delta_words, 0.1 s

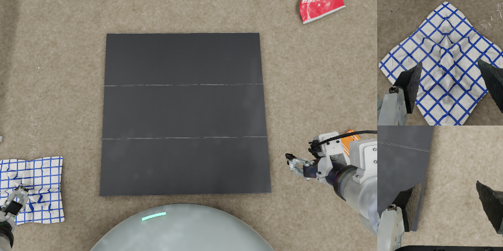R 292 613 33, -7 94 34, 98 1 18, 64. L -436 637 -78, -42 84 35, 64 0 77, 64. Camera 732, 2 99 17, 100 -2 0

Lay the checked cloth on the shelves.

R right 2 near 1 tipaway 0 close 1 L left 2 tipaway 0 close 1
